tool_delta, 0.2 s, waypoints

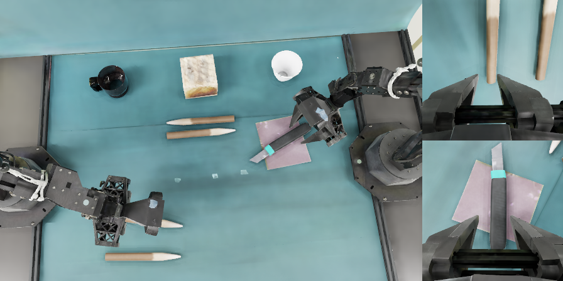R 216 920 287, -49 82 -30, -53 0 85, 45. L -225 907 80, 2 100 -1, -11 -1 -99, 28. Camera 965, -1 96 28, 100 1 0

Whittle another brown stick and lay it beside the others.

R503506497499499500501 L495504512500498500501
